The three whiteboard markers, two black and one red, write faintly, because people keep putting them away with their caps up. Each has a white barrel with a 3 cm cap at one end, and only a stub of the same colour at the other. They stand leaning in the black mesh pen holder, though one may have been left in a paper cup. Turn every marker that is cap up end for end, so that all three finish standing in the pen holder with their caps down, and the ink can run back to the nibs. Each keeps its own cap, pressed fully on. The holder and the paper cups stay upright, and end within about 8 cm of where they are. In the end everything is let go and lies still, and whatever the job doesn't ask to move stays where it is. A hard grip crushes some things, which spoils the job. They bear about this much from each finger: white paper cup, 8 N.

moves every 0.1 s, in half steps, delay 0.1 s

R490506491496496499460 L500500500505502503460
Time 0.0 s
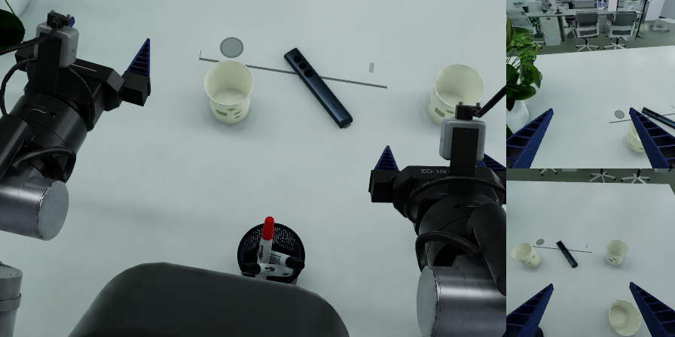C569 R553723342497557582600503501104e549720237 L453723382529525592595499470103e422721255

R479512485493492497460 L502500500509504505460
R461520472489486494460e541494491 L504504497513508508460e448492492
R449528462482482491461e553490491 L503504495518512511467e434488493
R458524468484484490473 L503508495514510512479
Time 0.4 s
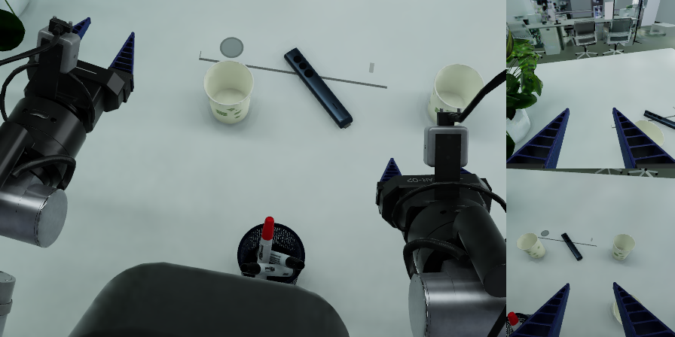C569 R548727338494562578600500508053e552720236 L453722383532518593594506467053e417720254

R457520471487484492488 L505508495514508510492
R449526464485482492500e537490506 L506502497520510511500
R452524465485482492500e548486510 L501506496518510511500e454484504
R453526463484480490500 L503508495518512511500
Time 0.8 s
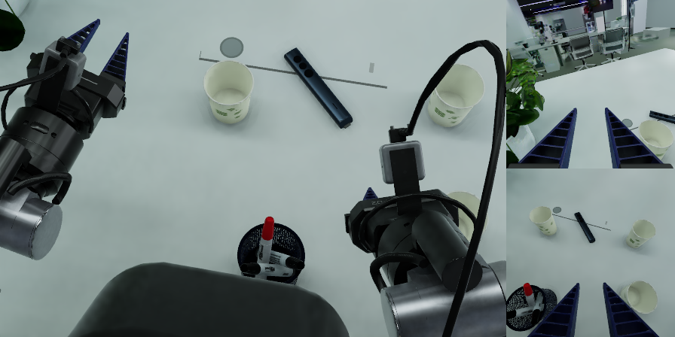C569 R538732331489571569598497519034e559718237 L454722382537508592591518462039e408718254

R447526462482480491500 L508504497522514513500
R456522469485484492500e527486530 L504508497516510512500
R459520472482480491500e535480543 L506504497518510513500
R458526466477474485500 L508500497527514516500
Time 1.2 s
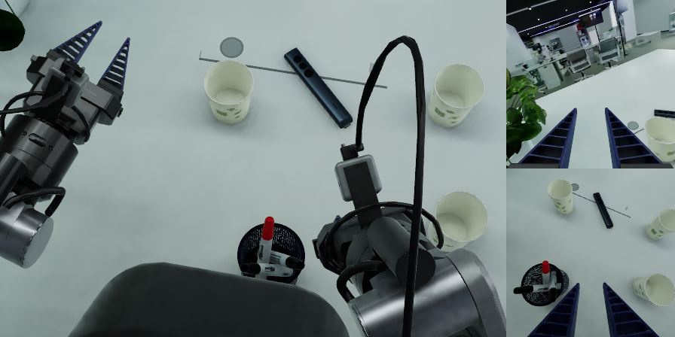C569 R529737324485580558594494532034e564715242 L455722381544499590585531458039e400714256

R457522471476474488500 L506504497527514516500
R461520474476474488500e545452578 L506506499525514514500
R476516480475474486500e559436586 L506504499516510512500
R483514485477474485500 L502504500509506507500
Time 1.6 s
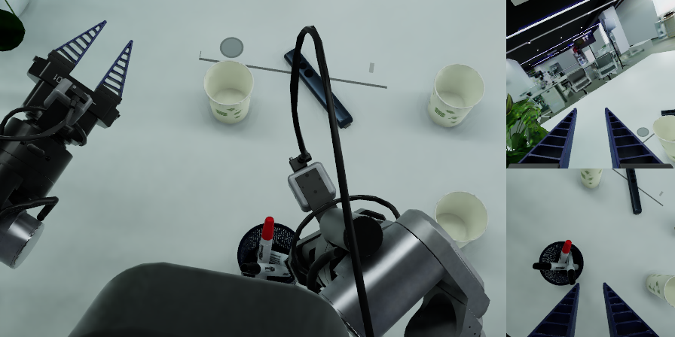C569 R521741317483590540586494551034e569709255 L456722381553487584578547458039e395710261

R491506493487486492500 L502500500505502503500
R493506493487486492500e513462544
R490508489482482491500e510458549
R491506495486484490500
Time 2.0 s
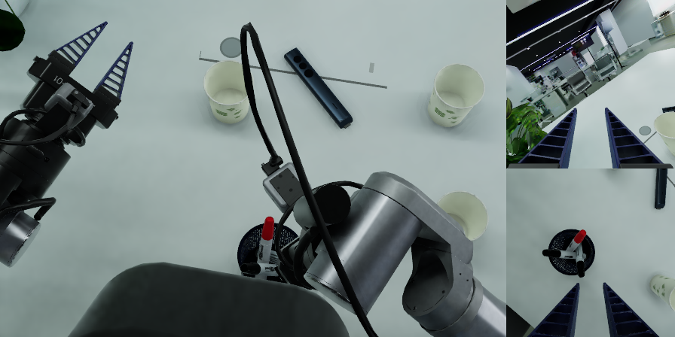C569 R518743315484595525578496562034e573701266 L456722381555487582576550458039e394710263

R493506493489488492500
R490506491489488494500e503468532
R493506493489488494500e506462534
R497506496491490493500
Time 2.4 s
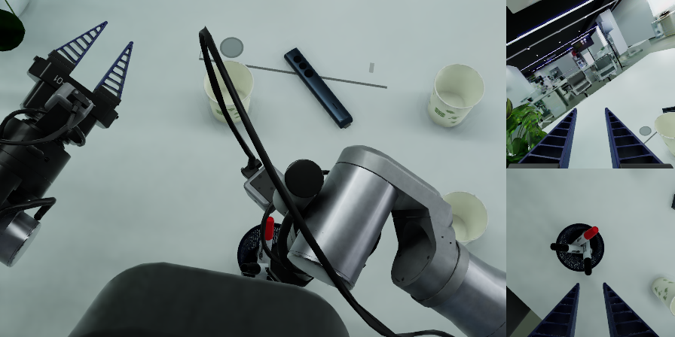C569 R516744313487598515571499570034e573695273 L456722381555486582576550458039e394710263

R495506497491490495500
R493504495491490495500e498470527
R495502497495494497500e505472519
R502500502
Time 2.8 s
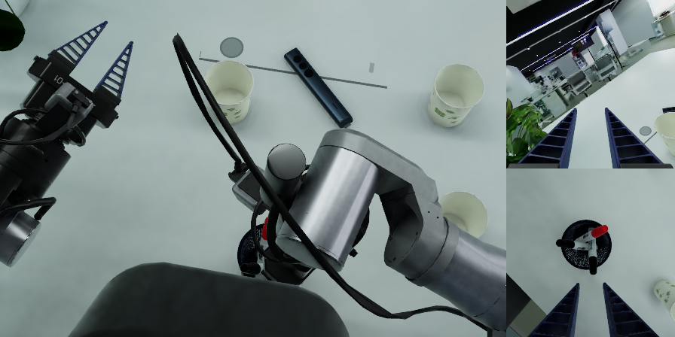C569 R514745312489599509566501575034e572690278 L456722381555486582576550458039e394710263

hold
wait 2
R500510500
R500518502
R502536502e511488502
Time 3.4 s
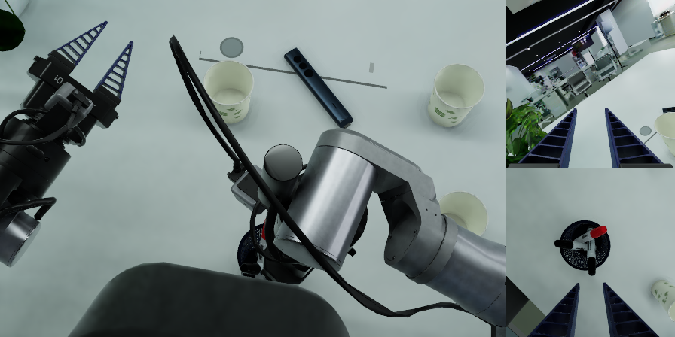C569 R514746312489599509566500575033e573689279 L456722381555486582576550458039e394710263

R500548502e512486502
R504548501
R500542502
R498530498
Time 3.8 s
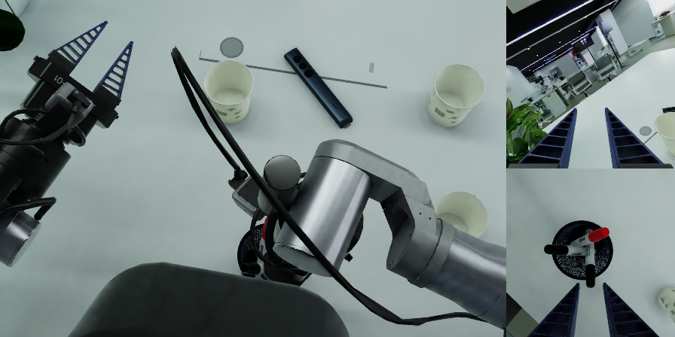C569 R514754313490599509566500575033e574688278 L456722381555486582576550458039e394710263

R498518498e503486508
R498508500498500500474e506482509
R505502503500500498474
R500500500500500500485
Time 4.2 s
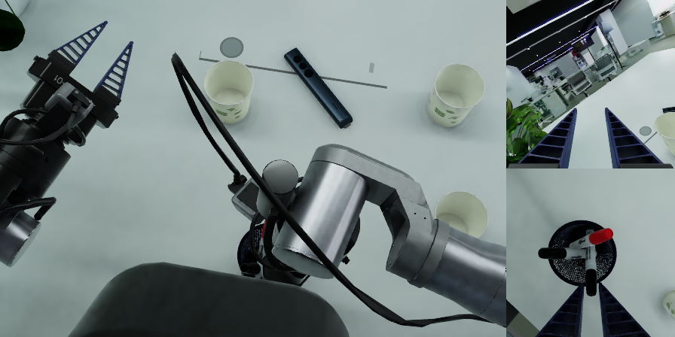C569 R514758313490599508566501575019e574687279 L456722381555486582576550458039e394710263

R500500498500500500493
R500500500500500500493
R500500500500500500493
R502492498
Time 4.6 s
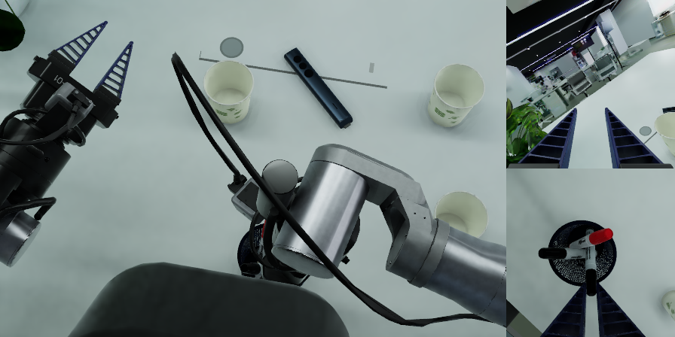C569 R514758313489599508566501575015e574687279 L456722381555486582576550458039e394710263

R505482495
R514458490 L508500487506504501500
R522440484 L516498473511506504500
R515452491e528456508 L513506478507504505500
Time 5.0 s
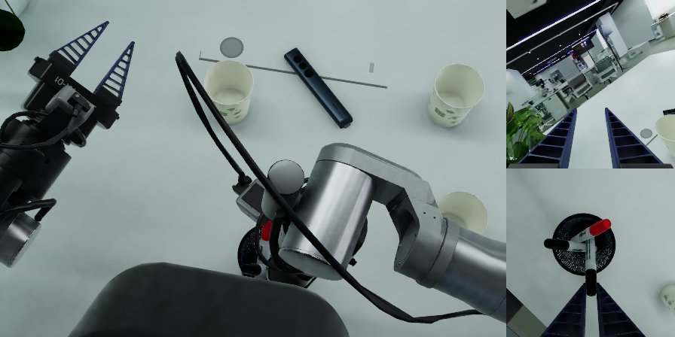C569 R516752311490599507566501575015e577684279 L457721379556484581575552459039e394710262

R516452489e528448508 L517504469509506507500
R523444482 L525500455515510508500
R527434479 L530504448516510510500
R516456489 L519504467509506507500
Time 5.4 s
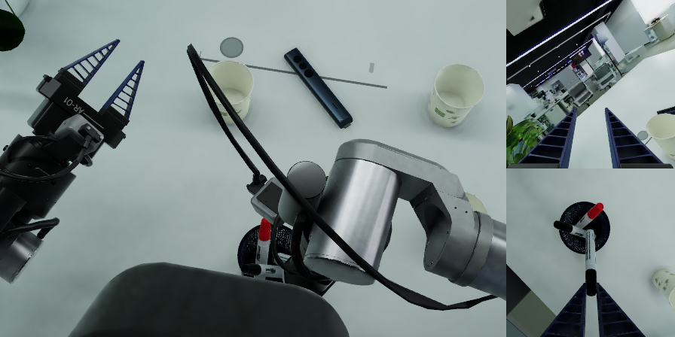C569 R521742307490599507566501575015e583675279 L461721372561480577569560460039e394710260

R515456491502500502490e526450496 L522502460513508506500
R518442485503500504490e535436490 L532500446522512511500
R519444493505500503490 L528506449518510511500
R497456507509500515490 L528506449520512513500
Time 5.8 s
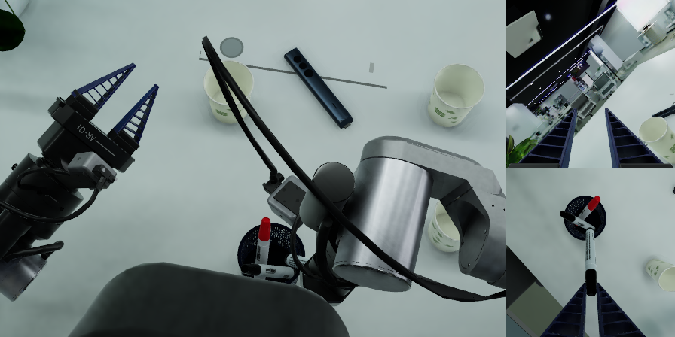C569 R525732304488599508567502575015e589667277 L467721363567475570563569464039e394711257

R481462521514502522490 L533502442527516514500
R475474531517504530490 L531506444527516516500
R467484534518502534490e533502454 L527504453529516517500
R473490531518504534490 L522502460531516517500
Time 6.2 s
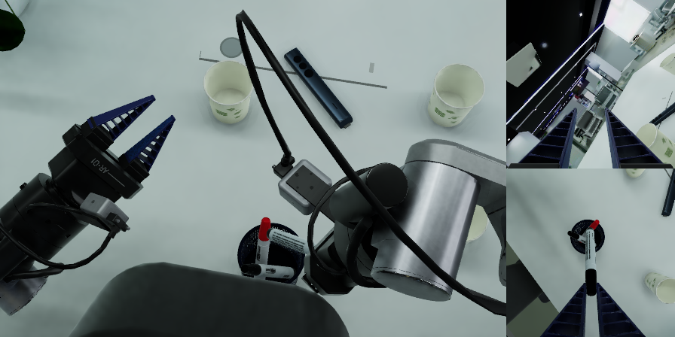C569 R520725309471594518567506574015e595664270 L473721352577471557551582473039e394710257

R474490529518504534490 L519504467529516517500
R480492524516504534490 L516504471529518517500
R481492521518504534490 L514502475529518517500
R485492517518504534490 L513502480529516517500
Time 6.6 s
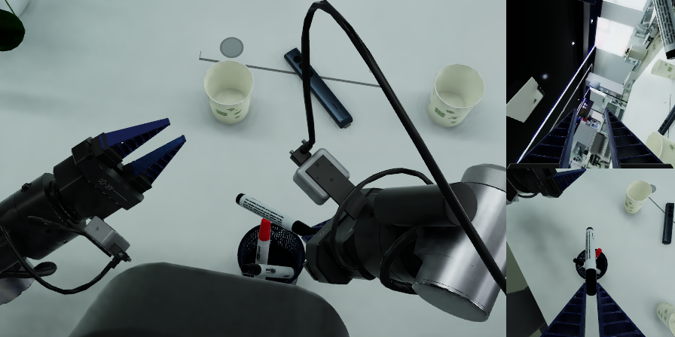C569 R515723315450581531566513574015e601666258 L477721345587470540538592487039e393709262

R486494512518504534490 L511502480531516517500
R488496514515504532490 L509502482529516516500
R490496512513504528490 L508504485525514514500
R496498511509504521490e502524461 L506502489518510511500
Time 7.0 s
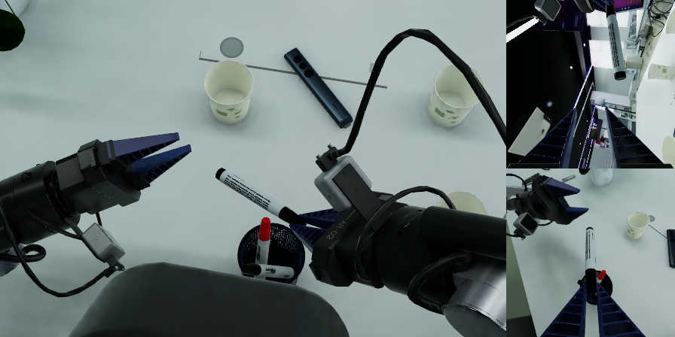C569 R511722318433562541564519575015e605669246 L479721341593473523526596504039e393707269

R497498509509504517490e499524468 L505502491516508510500
R492494511509504521490 L504502489516510510500
R494496511509502521490 L504502489516510510500
R497500509506502513490 L503502493511506506500
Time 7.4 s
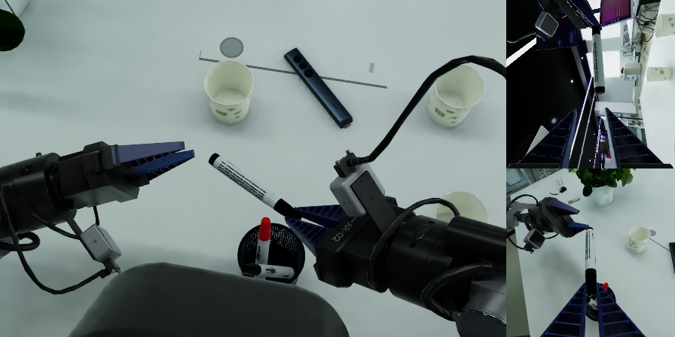C569 R510721320426549546562523575015e605673240 L481721339596478514520597515039e393705272

R499500506504502510490 L503502493509504505500
R495496507506502511490 L503504491509506507500
R499498506503502508490 L501502496505504505500
hold
